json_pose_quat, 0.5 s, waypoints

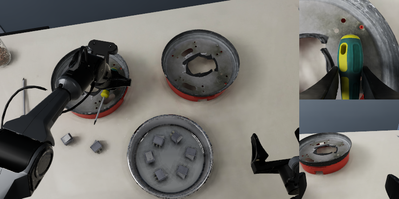R 197 -303 188, 98 4 -20, 2 -100 -8, 100. L 464 90 72, 37 -12 -92, -33 -94 -1, 29. Camera 14 -12 852, 43 -1 -90, -12 -99 -4
{"right": {"position": [0.197, -0.303, 0.188], "rotation": [0.039, -0.773, 0.019, -0.632], "gripper": 0.100}, "left": {"position": [0.464, 0.090, 0.072], "rotation": [0.029, 0.966, -0.166, 0.194], "gripper": 0.029}}

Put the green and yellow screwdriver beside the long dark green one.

{"left": {"position": [0.462, 0.093, 0.098], "rotation": [0.030, 0.967, -0.166, 0.192], "gripper": 0.000}}
